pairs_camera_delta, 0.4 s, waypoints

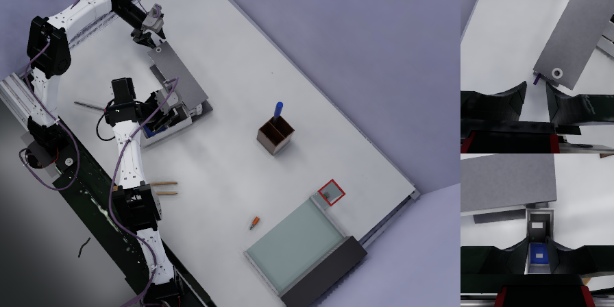R -199 -118 1329, 60 -18 78, 49 85 -18, 36. L -229 -362 1387, 71 50 50, -46 86 -21, 42. Camera 1356, 0 -23 -97

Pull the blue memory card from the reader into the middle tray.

R: position x=+9 y=+2 z=+8 rotation rx=-0.6 ry=+2.2 rz=+0.5 grip=-13 | L: position x=+2 y=+3 z=-12 rotation rx=-0.3 ry=+0.9 rz=-0.1 grip=+1
